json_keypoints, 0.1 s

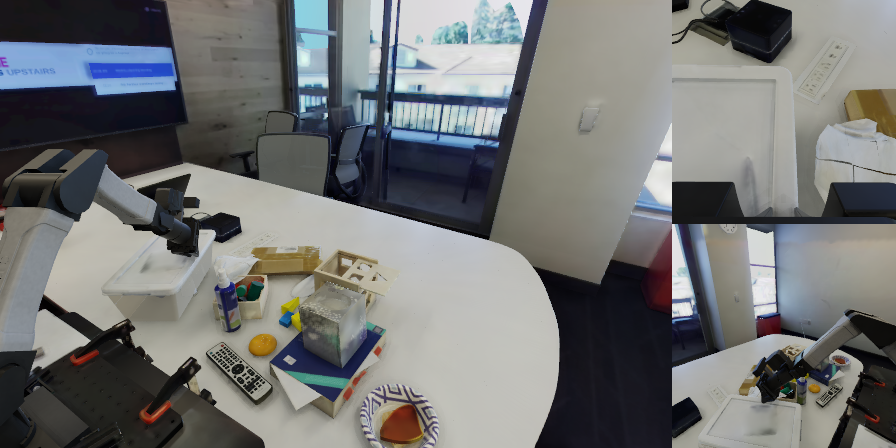R 514 253 140, 66 36 -66, 48 -88 0, 16. Camera -14 -529 654, 79 43 -44, 48 -88 0
{"arm": {"points": [434.2, 209.3, 218.4, 505.0, 268.5, 139.5, 522.3, 236.5, 139.6]}}

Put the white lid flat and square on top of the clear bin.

{"arm": {"points": [434.9, 209.8, 227.1, 511.0, 262.5, 150.1, 520.6, 244.9, 150.1]}}
